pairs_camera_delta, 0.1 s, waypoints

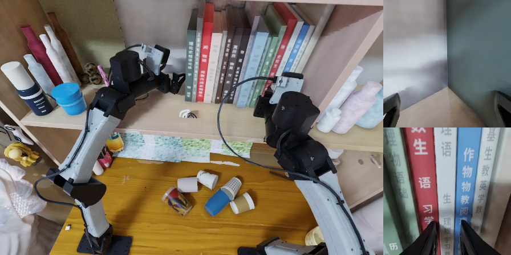R 238 -106 546, 22 -71 67, 98 17 -14, 26. L -62 -196 636, 62 -50 60, 78 49 -39, 97. Camera 868, 1 -68 -74

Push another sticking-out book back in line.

R: rotation rx=-0.3 ry=+0.1 rz=+0.1 | L: position x=+4 y=+2 z=+0 rotation rx=+0.0 ry=+0.3 rz=+0.2 grip=+1
